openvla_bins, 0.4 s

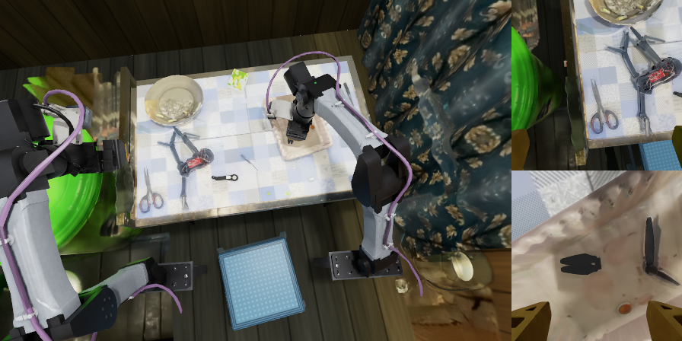R 127 -146 875, -8 17 98, 20 -96 18, 61. L -354 -41 608, -2 -19 98, 100 -4 2, 93. Camera 876, -1 -31 -95

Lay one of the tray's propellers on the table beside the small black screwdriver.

126 130 141 122 130 123 165 128 128 128 128 128 128 255
